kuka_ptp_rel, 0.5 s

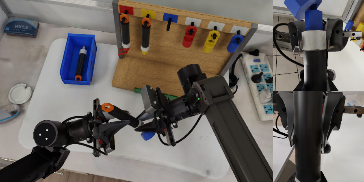R joints 27 120 116 -79 -66 -66, 299 30 195, -41 83 -38, 90 31 -30, 26. L joints -19 79 30 69 47 150, 298 66 234, 37 -90 21, 90 30 -30, 27. Camera 120 1 817, 40 8 -91, 19 -98 0

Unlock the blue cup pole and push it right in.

R: PTP_REL {A1 0.40, A2 -0.40, A3 -0.72, A4 1.08, A5 -0.19, A6 0.78}
R: GRIP(0.0)
L: PTP_REL {A1 -0.51, A2 -0.10, A3 -0.33, A4 0.29, A5 -0.58, A6 -0.26}
L: GRIP(46.6)
